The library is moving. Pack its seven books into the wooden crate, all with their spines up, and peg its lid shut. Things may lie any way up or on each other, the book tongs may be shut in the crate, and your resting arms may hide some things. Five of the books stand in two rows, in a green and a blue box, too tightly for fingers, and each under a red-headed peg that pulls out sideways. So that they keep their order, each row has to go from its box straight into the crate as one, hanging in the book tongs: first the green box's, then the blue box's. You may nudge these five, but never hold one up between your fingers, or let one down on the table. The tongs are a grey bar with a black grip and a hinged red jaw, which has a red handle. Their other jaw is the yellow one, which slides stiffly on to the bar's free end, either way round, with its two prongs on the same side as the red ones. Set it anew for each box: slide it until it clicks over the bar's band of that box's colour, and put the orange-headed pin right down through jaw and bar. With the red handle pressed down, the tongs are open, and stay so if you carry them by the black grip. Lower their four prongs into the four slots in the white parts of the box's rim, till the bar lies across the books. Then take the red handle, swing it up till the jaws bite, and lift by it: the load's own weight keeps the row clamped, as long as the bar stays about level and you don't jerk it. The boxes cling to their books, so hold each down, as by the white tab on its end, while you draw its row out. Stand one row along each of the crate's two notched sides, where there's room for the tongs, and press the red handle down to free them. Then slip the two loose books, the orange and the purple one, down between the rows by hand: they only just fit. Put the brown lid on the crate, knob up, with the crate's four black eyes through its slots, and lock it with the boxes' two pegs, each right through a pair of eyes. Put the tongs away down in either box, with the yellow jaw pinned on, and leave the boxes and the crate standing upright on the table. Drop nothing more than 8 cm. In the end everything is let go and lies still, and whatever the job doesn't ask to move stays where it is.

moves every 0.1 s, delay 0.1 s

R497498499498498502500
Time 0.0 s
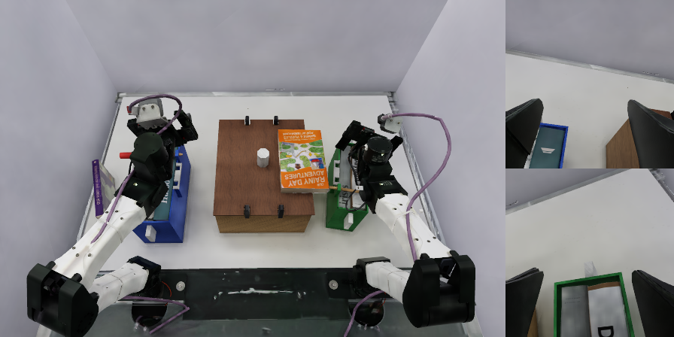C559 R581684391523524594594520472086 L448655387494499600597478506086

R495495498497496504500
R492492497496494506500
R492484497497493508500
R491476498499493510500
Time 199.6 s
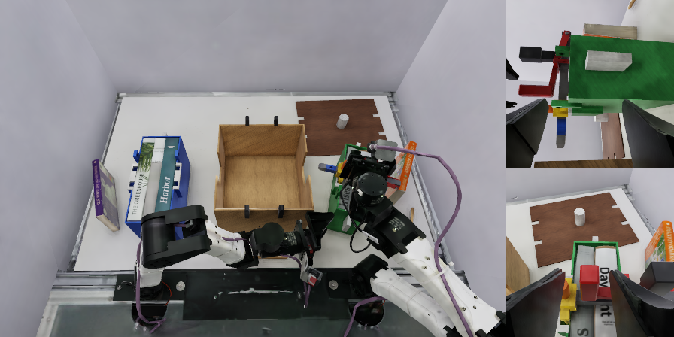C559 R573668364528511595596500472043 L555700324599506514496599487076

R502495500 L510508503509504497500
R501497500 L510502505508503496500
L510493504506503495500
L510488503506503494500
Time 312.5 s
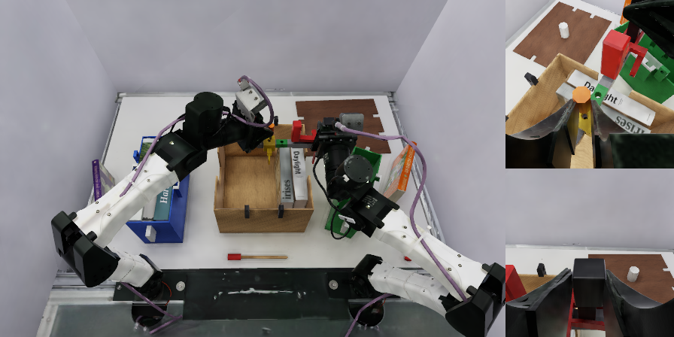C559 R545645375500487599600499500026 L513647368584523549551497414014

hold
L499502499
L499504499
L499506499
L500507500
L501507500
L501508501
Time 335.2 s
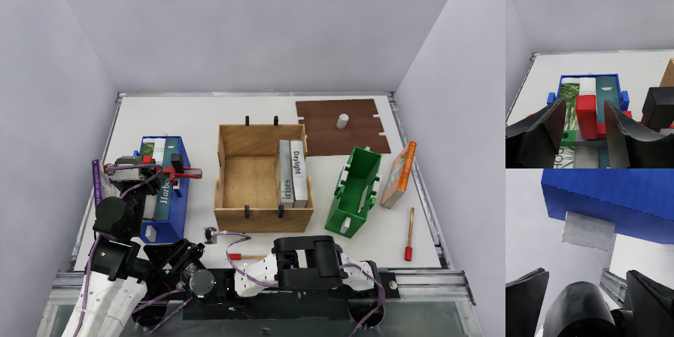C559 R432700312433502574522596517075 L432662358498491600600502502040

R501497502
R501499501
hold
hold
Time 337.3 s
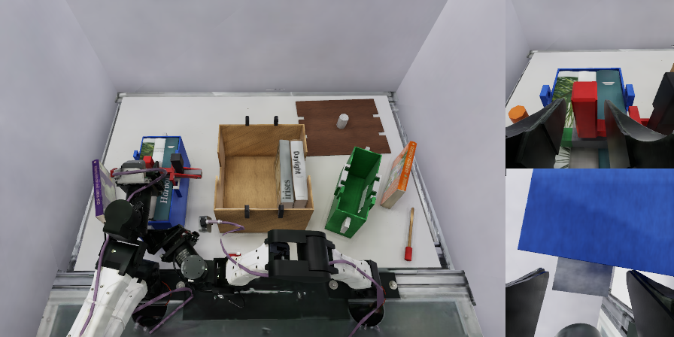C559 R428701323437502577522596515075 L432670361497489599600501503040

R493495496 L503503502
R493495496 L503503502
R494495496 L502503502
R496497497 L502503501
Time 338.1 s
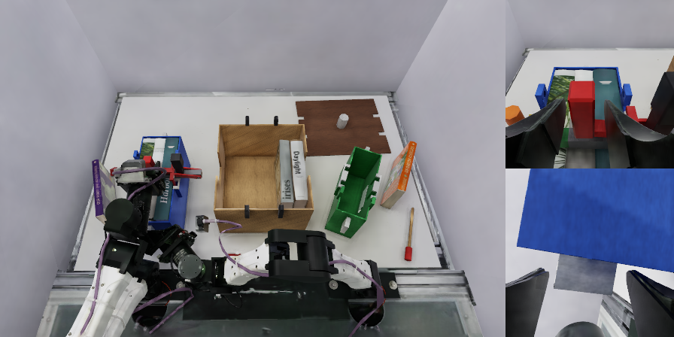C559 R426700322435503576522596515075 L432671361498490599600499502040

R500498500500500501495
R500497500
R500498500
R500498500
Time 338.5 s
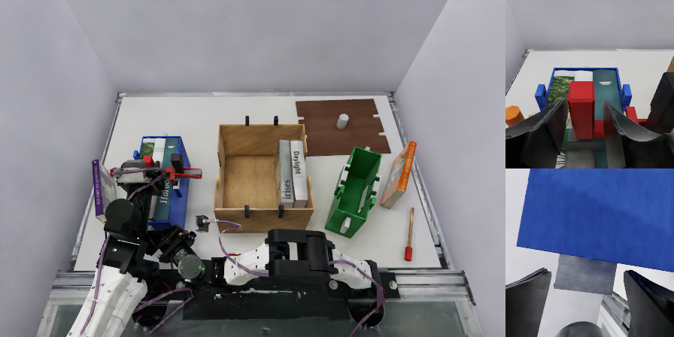C559 R426700322435503576522596515070 L432671361498489599600499502037

R500498500500500501460 L500500500500500501463
R501498500500500501460 L500500500500500501463
R500498500500500501460 L500500500500500501476
R502502500501501499460 L500500500500500500481
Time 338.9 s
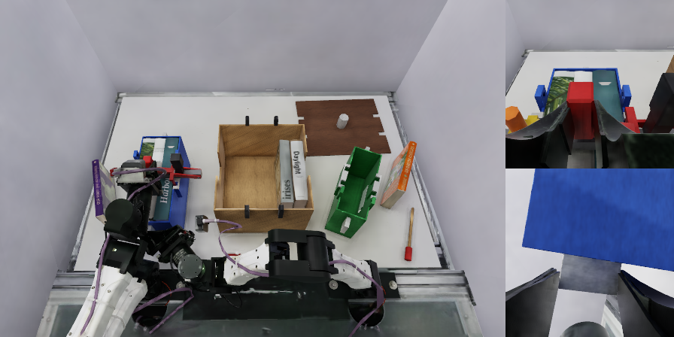C559 R425699322435502576520597514053 L432671361498489599600499501020

R502502500501501499460 L500500500500500500481
R502501500501501499460 L500500500500500500481
R502501501
R502501502
R502502501
R502501501
R502501501
R502501502
R502501502
R502501501
R502501501
R502501501
R502501502
R502501502
R502501502
R501501501
R501501501
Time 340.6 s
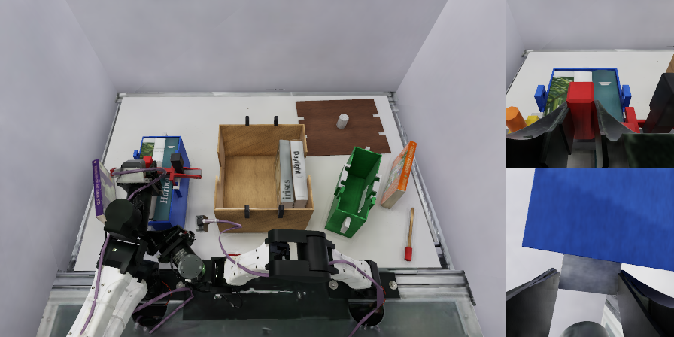C559 R426699322435502576520597514053 L433671361499489599600499501020

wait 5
R501501501498500501490 L501498500500500503490
R500501501496500504490 L503495500500499506490
R500501500494500506490 L504493500499499509490
R500501500492500508490 L504490500499499511490
R500501500491500510490 L504489500499499512490
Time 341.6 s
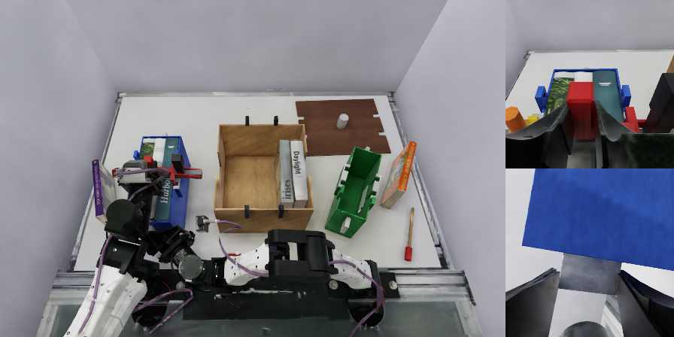C559 R426699322435502576520597514053 L433670361498488599600502502020

R500501500489500512490 L504487500499499513490
R499501500489500512490 L503489500499499511490
R499502500487499513490 L502489500499499511490
R498502500486499515490 L501488500499498511490
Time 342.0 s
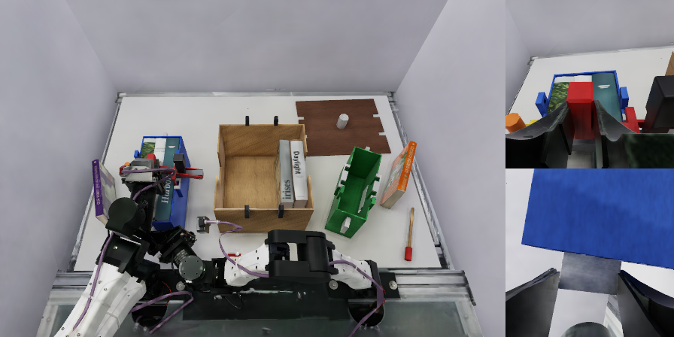C559 R426699322436502577518598513053 L436669362500488599600509501020

R498502500487498514490 L500489499499498510490
R497502500486498515490 L499487499499498511490
R497502500485497516490 L498486499499497510490
R497502500486497516490 L497488499499497510490
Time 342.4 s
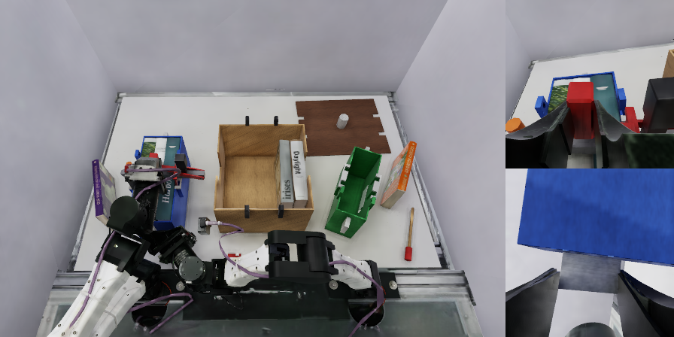C559 R427698322437502577514599509052 L437667362502489599599513499020

R497502500487497514490 L495490499499497509490
R497503500489497513490 L493491499500496507490
R496503500489497512490 L493491499500496507490
R496503500490497512490 L494491498500497507490
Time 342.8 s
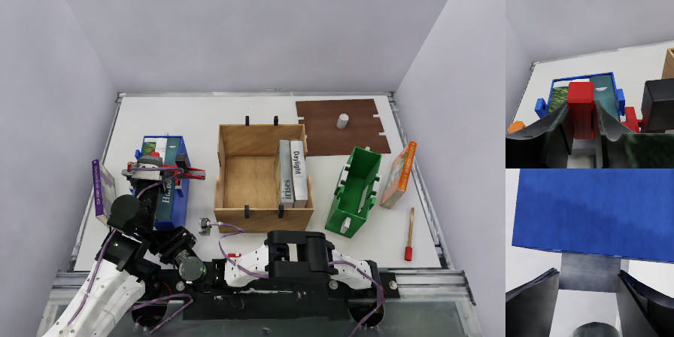C559 R427698322437502577511599507052 L438667362503489599599515499020

R497503500490497511490 L493491499500496507490
R497502500490497510490 L493491499500496506490
R497502501491498508490 L493493499500496505490
R498502501493498507490 L494494499501497504490
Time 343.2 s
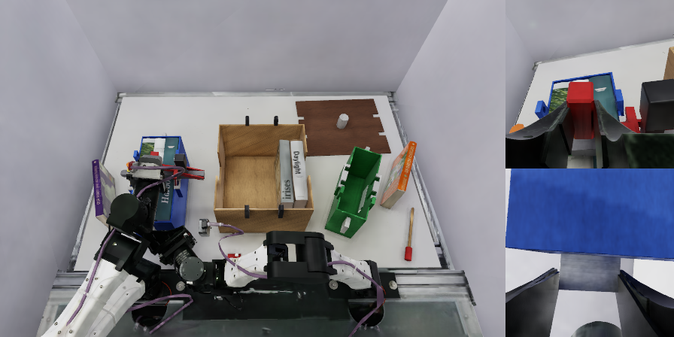C559 R426698321436501576506600503051 L438666362502491600598518500020

R498502501495499505490 L495494499502498503490
R499502501496499503490 L497495499502499502490
R500502501497500502490 L498495499
R500502501 L498495499
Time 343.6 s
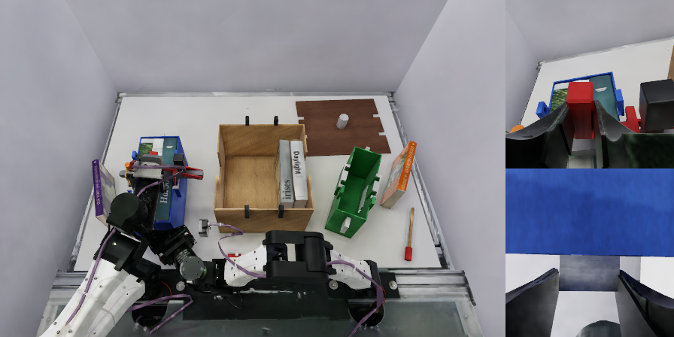C559 R426698321434502575501600499050 L437666362502491600598520500020

L498496499
R501502501 L499496499
R501501501 L499496500
R501501501 L499496500
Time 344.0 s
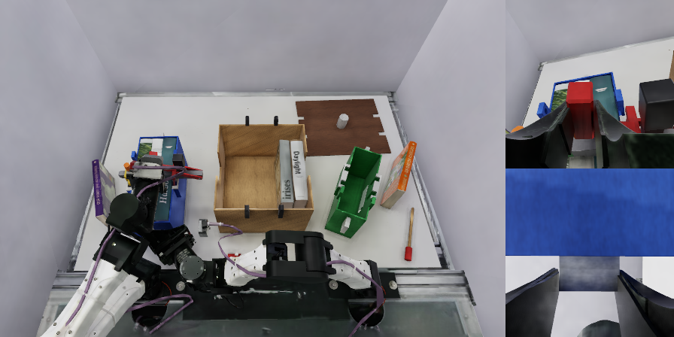C559 R426698321434502575500600498050 L437666361502491600598521500020

R501501502 L499497500
R501501502 L499497500
R501501502 L499497500
R501501501 L499497500
R501501501 L500497500
R501501501 L501496500501500497490
R501501501 L502494501501500495490
R501501501 L502494500501500495490
R501501502 L502494500501500495490
R501501502 L501494500501500495490
R501501501 L501494500501500495490
R501501501 L501494500501500495490
R501501501 L501494500501500495490
R501501502 L501494500502500495490
R501501501 L501494500502500496490
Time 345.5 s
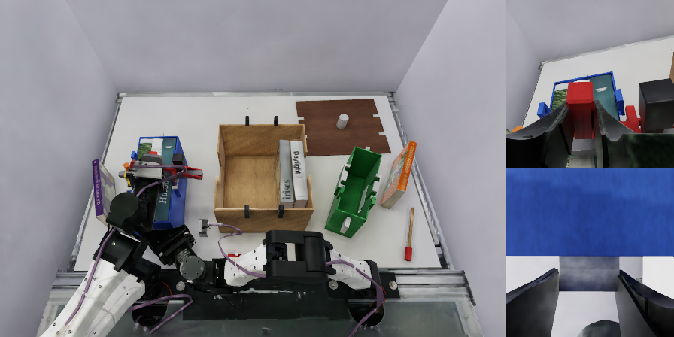C559 R426698321434502575500600498050 L437666361501492600598521500020

R501501501 L501494500502500496490
R501501502 L502494500502500496490
R501501502 L502495500502500496490
R501501501 L502496500502501497490
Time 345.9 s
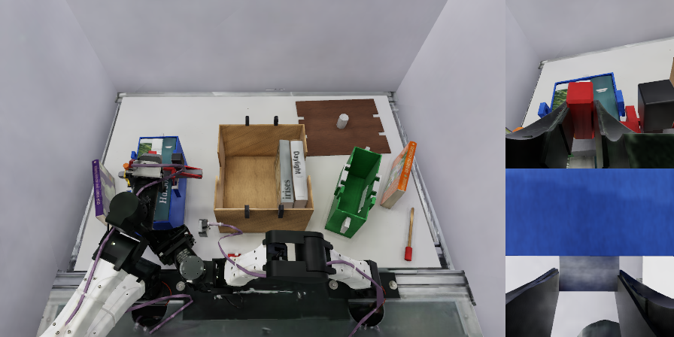C559 R426698321434502575500600498050 L437665361500491600598520502020

R501501502 L503496500502501498490
R501501501 L503497500
R501501502 L504497500502502498490
R502505501500501497490 L502489500
R502509501500501496490 L502481500
R502513501500501495490 L503468500504501498490
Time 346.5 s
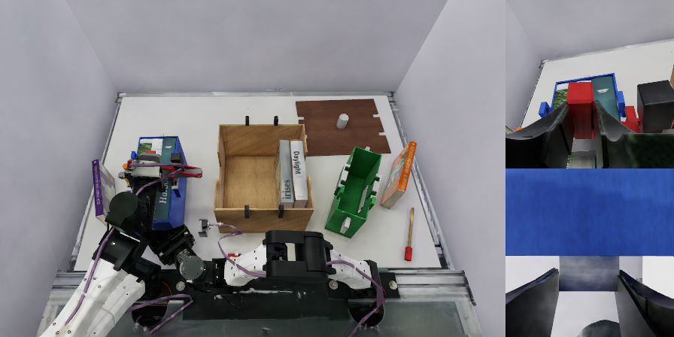C559 R426698321434502575500600498050 L436665362499492600598519502020

R503516501500501494490 L503456499506502497490
R503520501499501493490 L502443498510502497490
R503523501499501492490 L501432495513502496490
R503524501499501491490 L502431495514502496490
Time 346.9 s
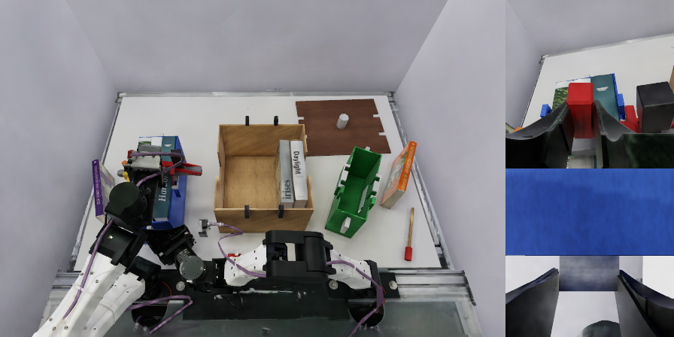C559 R426698321434502575500600497050 L437660363498497600598519502020

R503523501500500492490 L503428495514503496490
R502523500500500492490 L502429495513503497490
R502523499500499491490 L503428495511503497490
R501523498500499491490 L503426495511504497490
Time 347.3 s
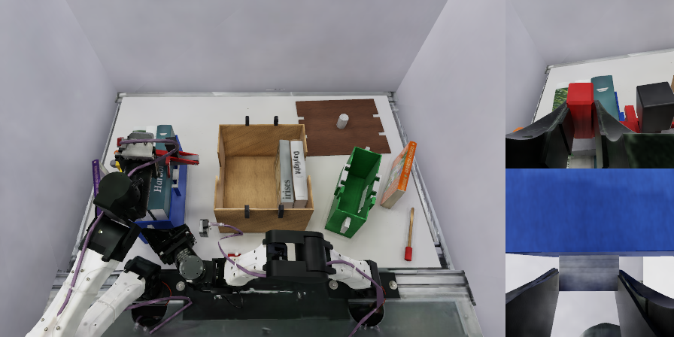C559 R426698322435502576499600496050 L436646363497494600598518504020

R501523498501499491490 L504426494510504498490
R501522497501498491490 L503429494510504498490
R500519497501498492490 L506444496505504500490
R499515496501498493490 L507458499501504501490
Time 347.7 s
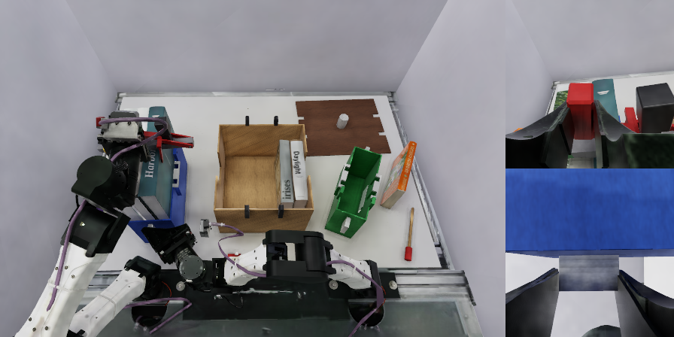C559 R427698323436502577499600496050 L435626362495487599599515507020

R499511496502497494490 L508466500498505502490
R499508496502497495490 L507471500496505503490
R498508496502497495490 L507478498497505503490
R498507496502497495490 L508484498497505502490
